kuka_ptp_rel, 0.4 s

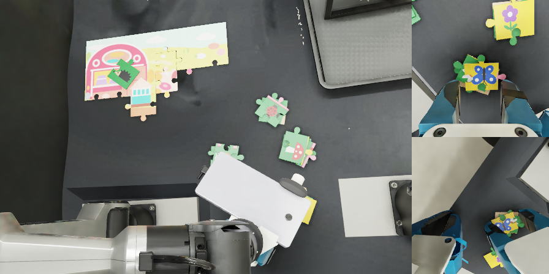R joints 131 85 -52 -11 53 148, -140 -16 34, 4 22 -97, 83 54 15, 0. L joints -94 79 -52 -2 67 77, -39 36 25, 1 -5 -100, -58 -81 4, 60. Camera 1 0 703, 23 14 -96, -9 -98 -16

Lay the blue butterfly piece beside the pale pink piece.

L: PTP_REL {A1 -0.37, A2 1.46, A3 -0.31, A4 -0.18, A5 -0.08, A6 -0.60}
L: GRIP(60.9)
